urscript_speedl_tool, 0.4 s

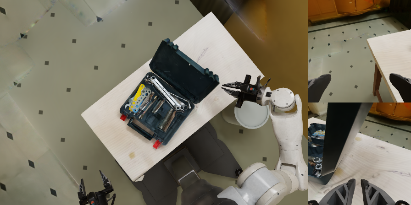R 317 1091 128, -77 58 27, 33 1 94, 11. L -279 1100 -275, -37 58 72, 91 6 41, 82. Camera 1272, 0 100 6, 100 0 0

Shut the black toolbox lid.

speedl(in_tool([0.036, 0.017, 0.020, 0.09, 0.01, -0.08]), a=5) # right
rq_move(255) # right
speedl(in_tool([0.000, 0.000, 0.000, 0.00, 0.00, 0.00]), a=5) # left
rq_move(0) # left
